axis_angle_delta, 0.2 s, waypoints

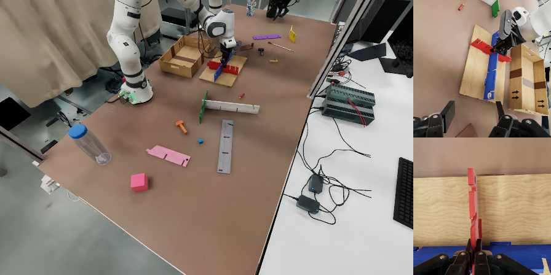R 370 -38 67, 1 1 -100, 8 -100 -1, 7. L 545 289 304, -42 -57 -71, -77 -19 61, 60. Camera 852 -1152 858, -30 50 -81, 88 48 -2

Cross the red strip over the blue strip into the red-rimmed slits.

right rotation: -0.90 0.30 -0.32 0.1; gripper: 0.3
left position: 0.0 0.0 0.0; gripper: 6.0
